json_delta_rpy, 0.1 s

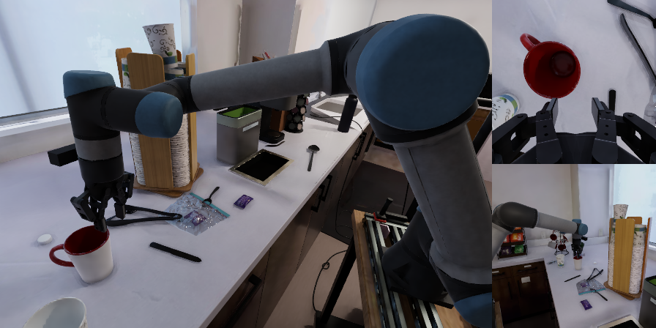R 717 237 154, 0 8 -100, -3 -100 -8, 42. Camera 339 538 536, 23 -84 -48, -95 -30 8

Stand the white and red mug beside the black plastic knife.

{"arm": {"position": {"x": 8.2, "y": 0.1, "z": -5.1}}}
